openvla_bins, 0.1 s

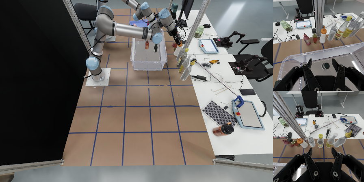R 396 -463 1018, 65 37 67, 1 87 -50, 75. L 260 -668 1241, 61 51 60, -23 84 -48, 75. Camera 995, -1 -49 -87

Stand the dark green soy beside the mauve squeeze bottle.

128 128 128 128 128 128 219 124 136 136 128 125 124 220
